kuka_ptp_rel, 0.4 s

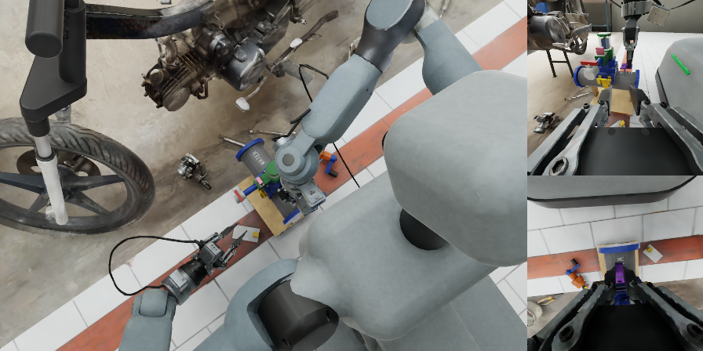R joints 15 80 -92 110 -13 -15 -62, 202 34 211, -8 1 -100, 1 100 1, 14. L joints 88 -18 4 -90 -39 -45 41, 203 207 246, 22 -93 -31, -97 -24 3, 29. Camera 48 229 1376, 21 -13 -97, -53 -84 0

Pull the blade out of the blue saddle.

R: PTP_REL {A1 -1.41, A2 1.34, A3 0.80, A4 -0.82, A5 -2.91, A6 1.30, A7 -2.92}
R: GRIP(0.0)
L: PTP_REL {A1 0.40, A2 -0.67, A3 -0.85, A4 -0.01, A5 0.15, A6 0.49, A7 0.53}
L: GRIP(30.2)
